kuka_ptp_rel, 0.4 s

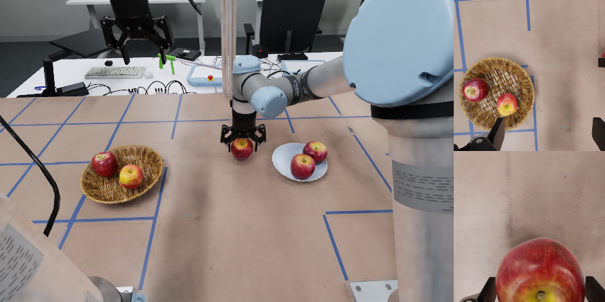R joints 110 -58 95 -128 -91 22, 550 -26 38, 0 0 -100, -2 -100 0, 88. L joints -92 -89 -85 -91 89 1, 507 224 376, 7 -1 -100, -6 -100 1, 88. Camera -90 43 625, 74 -2 -68, -3 -100 -1

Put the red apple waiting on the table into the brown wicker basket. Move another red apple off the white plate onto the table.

R: PTP_REL {A1 -0.24, A2 -2.76, A3 -1.09, A4 3.97, A5 -0.02, A6 0.17}
